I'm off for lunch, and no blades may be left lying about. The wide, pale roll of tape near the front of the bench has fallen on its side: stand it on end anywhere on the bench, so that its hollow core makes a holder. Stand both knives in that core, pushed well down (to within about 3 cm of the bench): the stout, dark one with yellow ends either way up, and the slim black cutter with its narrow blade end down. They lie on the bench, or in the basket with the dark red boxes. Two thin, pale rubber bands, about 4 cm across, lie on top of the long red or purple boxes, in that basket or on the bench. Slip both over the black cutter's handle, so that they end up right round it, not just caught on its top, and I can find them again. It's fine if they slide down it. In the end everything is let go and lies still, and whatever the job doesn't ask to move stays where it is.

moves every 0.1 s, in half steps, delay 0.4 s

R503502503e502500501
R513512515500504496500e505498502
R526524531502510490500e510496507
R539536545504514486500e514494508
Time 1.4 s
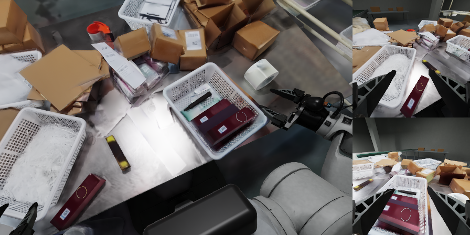C567 R575631324429530564567499574082e594641214 L393631241497557582600499505083e453633150

R552546556504516482500e520492513
R563554565504518476500e525490518
R572560571506520472500e528488521
R579564574507520468500e532486523
R585566575507520464500e534482526
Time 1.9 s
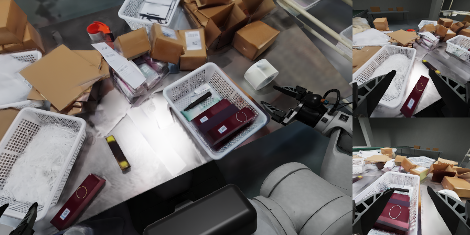C567 R580635330436533569572493570082e596641215 L393631241497557582600499505083e453633150

R588562573511518461500e535480529
R584556572514516458500e535478530
R581552568515512456500e536478533
R573544563516506454500e535476535
R566536558518504453500e535472535
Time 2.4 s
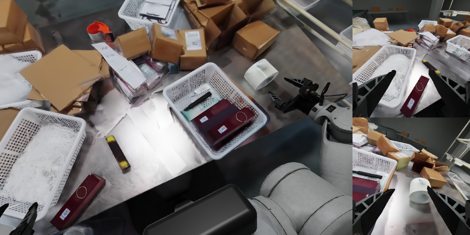C567 R603651351464542583577463552082e604637221 L393631241497557582600499505083e453633150

R552528551520498454500e532470536
R536524542520492454500e530470537
R523518536521486457500e529470539
R508516527520480461500e527470538
R499516517518478464500e525468537
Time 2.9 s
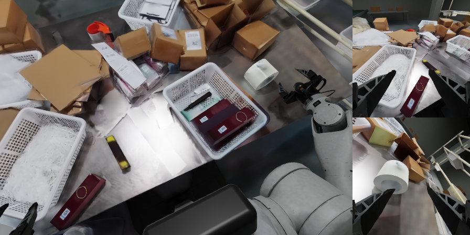C567 R623659368489535593558426535082e612631229 L393631241497557582600499505083e453633150

R490516509516474468500e521468536
R483518499512472473500e519470537
R482518492510472476500e516472533
R480516485509470480500e514472532
R483516479505472485500e511474529
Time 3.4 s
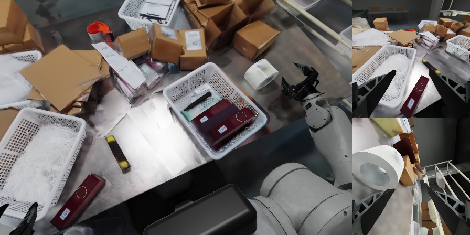C567 R626661376486521597525406524082e619624238 L393631241497557582600499505083e453633150

R487516479501476487500e510476526
R488514477500478489500e507480523
R492512479499482493500e506482520
R495510482498486495500e504486517
R497508486499488497500e503490512
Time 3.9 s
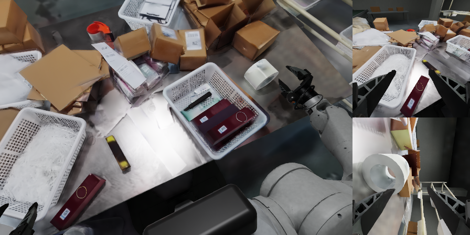C567 R620663374464515592500401516082e623617246 L393631241497557582600499505083e453633150

R500504491499494497500e501494507
R502504496e501498503
hold
hold
hold
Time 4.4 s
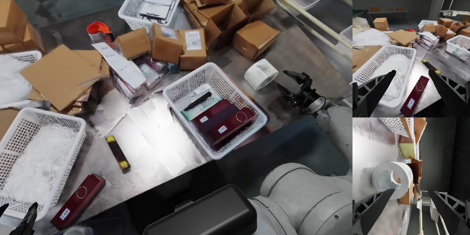C567 R618665369450517585492401515082e624613251 L393631241497557582600499505083e453633150

hold
R493500512
R488500523
R486500527
R488502527500498500500
R488502527
R488502527
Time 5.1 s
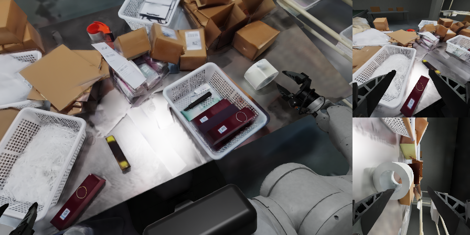C567 R617666370450518585491402515082e624613252 L393631241497557582600499505083e453633150

R486502527
R488502523
R488502523
R488504523e491504526
R486504527e491504526
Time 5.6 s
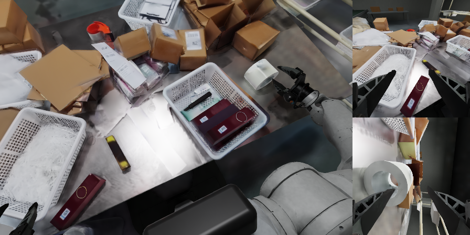C567 R614666377449518584491402515082e622615257 L393631241497557582600499505083e453633150

R484506526
R486506527
R487506525
R487504525
R484504526
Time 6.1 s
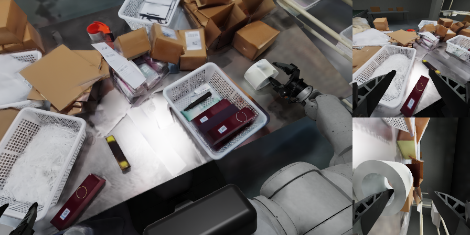C567 R610667383449518584491402515082e620616262 L393631241497557582600499505083e453633150

R490502518
R495502507
R500504500499498502460
R500504500499498502460
R501498503502502501460
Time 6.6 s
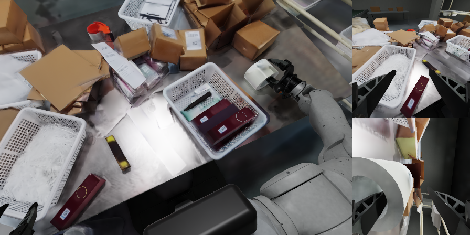C567 R606668389449518584490402515082e617620267 L393631241497557582600499505083e453633150

R501494503502502501460
R500498500500500500463
R501494503502500501473
R501494503502500501473
R499496502500500500473
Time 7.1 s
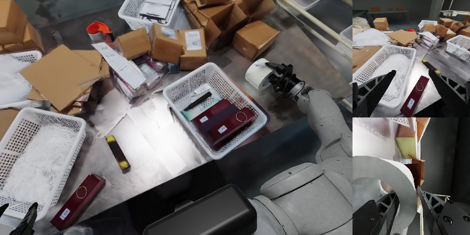C567 R606669389449518584491402515037e616621268 L393631241497557582600499505083e453633150

R500488500
R500474500
R500468500
R498470499
R498472499e516468498
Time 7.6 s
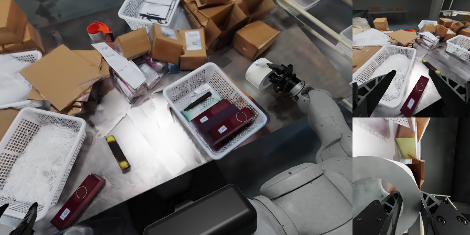C567 R606668389449518584491402515027e616620267 L393631241497557582600499505083e453633150

R500470500e516466498
R496474498
R499474497
R500480500
R500482500
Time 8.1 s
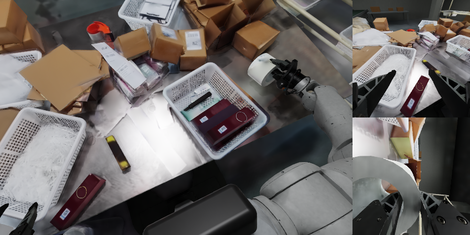C567 R606660389449517584491401515027e620614266 L393631241497557582600499505083e453633150

R500478500
R499480502
R500494500
hold
hold
